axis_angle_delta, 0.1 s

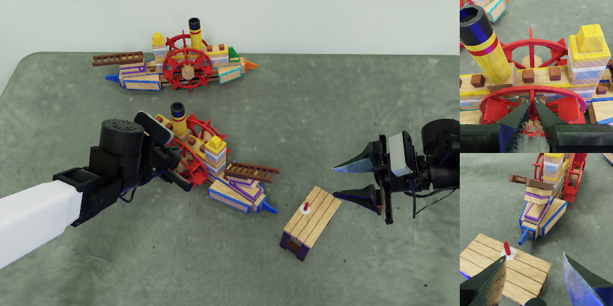R 348 -210 145, 16 86 -48, 98 -19 -1, 49. L 423 98 130, 70 -40 -59, -59 -79 -16, 3. Camera 5 -8 708, 58 0 -81, 1 -100 0

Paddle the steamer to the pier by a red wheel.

right position: 0.0 0.0 0.0; gripper: 5.0
left position: -1.3 -1.6 -0.7; rotation: 0.84 -0.54 -0.06 8.5; gripper: 0.0
